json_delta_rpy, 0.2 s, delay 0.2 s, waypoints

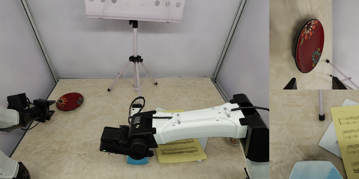R 177 0 165, 76 -2 -64, 0 -100 2, 77. L 388 440 86, 84 -23 -50, 47 -15 87, 47. Camera -181 6 666, 77 1 -64, 0 -100 -1

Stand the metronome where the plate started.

{"right": {"position": {"x": 0.0, "y": 0.2, "z": 1.9}, "rotation": {"roll": 0.0, "pitch": 0.3, "yaw": 0.3}, "grip": 0.82}, "left": {"position": {"x": -9.8, "y": -0.2, "z": -11.6}, "rotation": {"roll": -0.5, "pitch": 4.0, "yaw": 0.9}, "grip": 0.50}}
